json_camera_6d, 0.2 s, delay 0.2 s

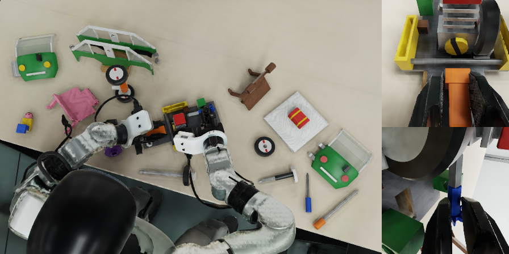R 40 -35 930, -14 -69 71, -15 -69 -71, 12. L -72 9 942, 83 -9 55, 29 91 -29, 22. Camera 928, 0 -30 -95
{"right": {"position": [0.040, -0.035, 0.930], "rotation": [-0.979, 0.206, 0.010, -0.152, -0.690, -0.708], "gripper": 0.012}, "left": {"position": [-0.072, 0.009, 0.942], "rotation": [0.476, -0.395, -0.786, 0.287, 0.914, -0.285], "gripper": 0.022}}

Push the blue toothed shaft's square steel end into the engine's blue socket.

{"right": {"position": [0.032, -0.025, 0.939], "rotation": [-0.974, 0.226, -0.015, -0.168, -0.764, -0.622], "gripper": 0.000}, "left": {"position": [-0.072, 0.009, 0.942], "rotation": [0.477, -0.393, -0.786, 0.287, 0.915, -0.283], "gripper": 0.000}}
